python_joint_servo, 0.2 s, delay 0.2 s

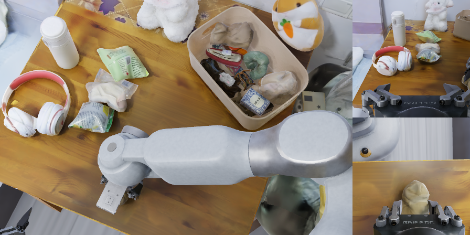R joints -161 -89 93 88 6 -14 -54, 361 131 57, 0 16 -99, 35 92 15, 49. L joints 128 -72 -75 -136 -28 31 30, 302 347 188, 79 -20 -58, -24 -97 0, 102. Camera 148 -17 1156, 35 2 -94, 5 -100 0
right.servo_j([-2.807, -1.555, 1.626, 1.534, 0.111, -0.251, -0.934])
right.gripper.move(0.049)
left.servo_j([2.241, -1.262, -1.307, -2.380, -0.496, 0.546, 0.529])
left.gripper.move(0.102)

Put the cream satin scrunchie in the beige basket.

right.servo_j([-2.692, -1.452, 1.616, 1.549, 0.171, -0.199, -0.960])
right.gripper.move(0.008)
